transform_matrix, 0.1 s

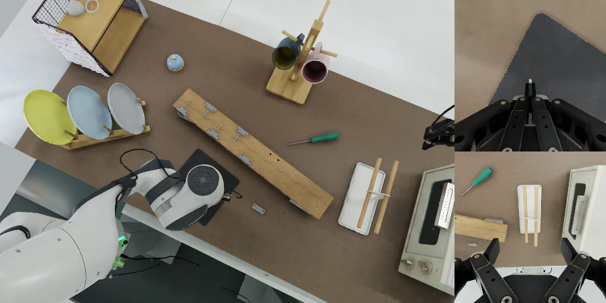R 565 -369 381, -5 -5 -100, 0 -100 5, 88. L 282 95 40, -2 -1 -100, -27 96 -1, 3. Camera 228 16 979, 23 10 -97, 41 -91 0
right matrix: 0.999 -0.001 -0.053 0.565 -0.003 -0.999 -0.046 -0.369 -0.053 0.046 -0.998 0.381; gripper: 0.088
left matrix: -0.962 -0.273 -0.015 0.282 -0.273 0.962 -0.010 0.095 0.017 -0.005 -1.000 0.040; gripper: 0.003

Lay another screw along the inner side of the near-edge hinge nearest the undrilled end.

left matrix: -0.993 -0.119 0.000 0.327 -0.119 0.993 -0.002 0.081 0.000 -0.002 -1.000 0.086; gripper: 0.000
